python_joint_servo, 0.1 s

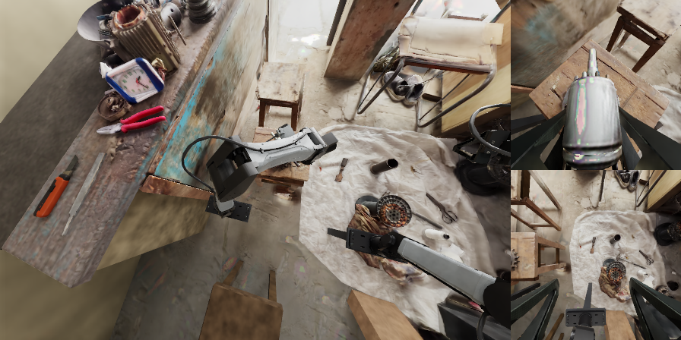R joints -13 77 98 -84 -5 -12, 276 -358 313, 46 -1 -89, 1 -100 1, 98. L joints -50 111 83 -67 -39 -96, 300 115 108, 45 45 -77, 69 -72 -1, 53. Camera 19 104 683, 26 17 -95, 23 -97 -11
right.servo_j([-0.220, 1.347, 1.717, -1.465, -0.091, -0.210])
right.gripper.move(0.098)
left.servo_j([-0.879, 1.934, 1.448, -1.163, -0.689, -1.671])
left.gripper.move(0.053)

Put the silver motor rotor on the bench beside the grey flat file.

left.servo_j([-0.879, 1.887, 1.567, -1.336, -0.773, -1.681])
left.gripper.move(0.012)
